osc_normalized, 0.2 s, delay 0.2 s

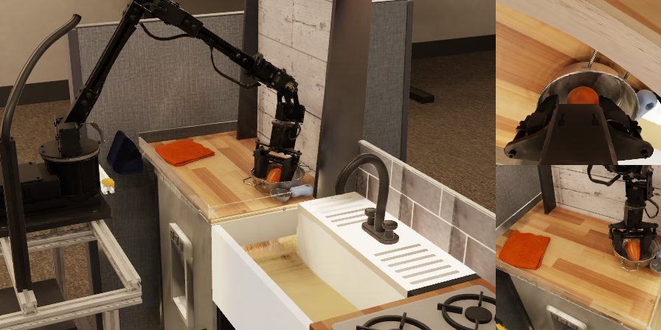R 349 -68 22, -21 -10 -97, 47 -88 -1, 43. Camera -220 -1189 543, 39 84 -37, 91 -42 1

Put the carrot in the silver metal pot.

[-0.030, 0.052, -0.002, 0.000, 0.000, 0.000, -0.77]
